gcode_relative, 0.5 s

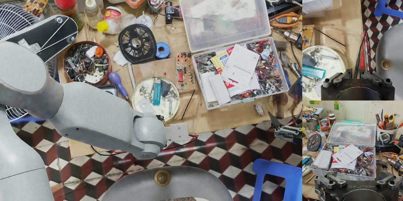R 296 -331 215, 77 21 -60, 26 -97 -1, 101. L 286 -15 38, 13 -18 -98, -99 2 -14, 15. Camera 168 34 1165, 19 -2 -98, -12 -99 0

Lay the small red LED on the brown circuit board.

T2 G91 G1 X16.0 Y-0.4 Z40.1 A1.9 B-1.4 C-15.8 S14.9
